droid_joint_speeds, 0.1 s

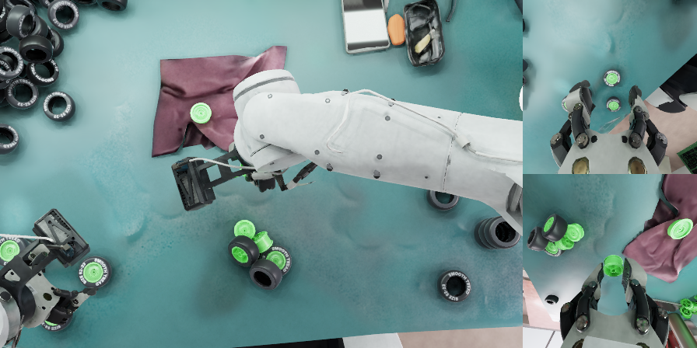R joints -12 -78 -13 -76 -30 -32 60, 377 18 84, -4 14 -99, 97 24 0, 33. L joints 19 -2 26 -124 37 -1 -23, 238 292 111, 27 -32 -91, -76 -64 0, 66. Camera 225 17 960, 16 -1 -99, -9 -100 0

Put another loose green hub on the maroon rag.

[-0.11, 0.02, 0.27, 0.37, 0.19, 0.48, -0.16, 0.85, 0.00, 0.00, 0.00, 0.00, 0.00, 0.00, 0.00, 0.45]
